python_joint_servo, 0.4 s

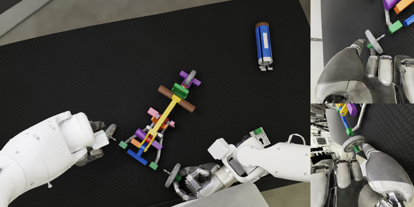R joints 48 -56 -1 108 125 -49 -14, 236 -5 51, 45 76 -48, 73 -62 -29, 17, tips -41 -84 194, -39 -110 195, -20 -77 100, 0 -78 94, 18 -84 82. L joints 115 -29 -65 95 70 -36 -26, 422 180 47, 27 -66 -70, -53 50 -68, 15, tips -41 85 191, -41 109 192, -22 77 101, -3 78 96, 16 84 85. Camera 239 62 940, 25 -6 -97, -24 -97 0
right.servo_j([0.837, -0.976, -0.016, 1.889, 2.183, -0.851, -0.247])
right.gripper.move(0.017)
right.move_thumb(-0.041, -0.084, 0.194)
right.move_index(-0.039, -0.110, 0.195)
right.move_middle(-0.020, -0.077, 0.100)
right.move_ring(0.000, -0.078, 0.094)
right.move_little(0.018, -0.084, 0.082)
left.servo_j([2.014, -0.508, -1.142, 1.660, 1.222, -0.622, -0.453])
left.gripper.move(0.015)
left.move_thumb(-0.041, 0.085, 0.191)
left.move_index(-0.041, 0.109, 0.192)
left.move_middle(-0.022, 0.077, 0.101)
left.move_ring(-0.003, 0.078, 0.096)
left.move_little(0.016, 0.084, 0.085)

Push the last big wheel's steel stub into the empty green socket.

right.servo_j([0.760, -0.948, 0.034, 1.871, 2.294, -0.842, -0.215])
right.gripper.move(0.000)
left.gripper.move(0.000)
left.move_thumb(-0.041, 0.084, 0.191)
